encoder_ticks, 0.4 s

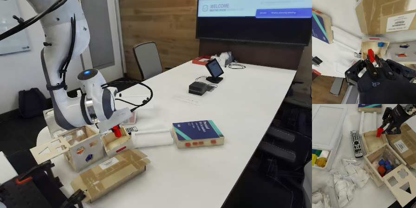R joints 10 36 -11 -138 -48 204 -21, 523 106 152, 37 20 -91, -88 38 -28, 28. Camera 81 -511 643, 69 57 -45, 63 -78 -3
2160,2461,1919,477,1506,4372,1814,28

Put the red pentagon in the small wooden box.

2177,2502,1907,497,1530,4392,1802,0
